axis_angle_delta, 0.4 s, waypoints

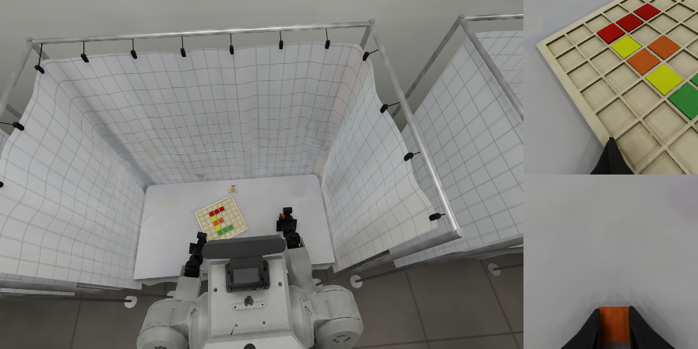R 452 -169 13, 79 9 -60, 3 -99 -11, 23. L 358 239 19, 78 -13 -62, -24 -96 -11, 0. Camera 37 -30 1355, 44 -3 -90, -7 -100 0

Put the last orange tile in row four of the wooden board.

right position: 0.0 0.1 5.3; rotation: 0.25 0.75 0.61 0.1; gripper: 1.6
left rotation: -0.34 -0.92 -0.20 0.1
